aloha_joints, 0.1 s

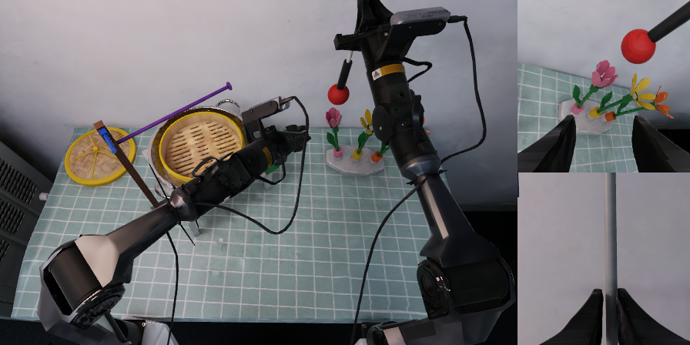R joints 11 95 -92 1 -18 -2, 516 -203 528, 93 16 32, 17 -99 1, 8. L joints -47 101 -89 27 18 -77, 392 -88 310, 71 -56 -43, -19 -73 65, 39. Camera -17 -15 849, 50 1 -87, 1 -100 0
[-0.818, 1.762, -1.547, 0.467, 0.319, -1.343, 0.39, 0.190, 1.652, -1.610, 0.020, -0.317, -0.030, 0.08]

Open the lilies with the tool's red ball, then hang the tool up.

[-0.818, 1.762, -1.547, 0.467, 0.319, -1.343, 0.40, 0.202, 1.662, -1.594, 0.010, -0.302, -0.014, 0.00]
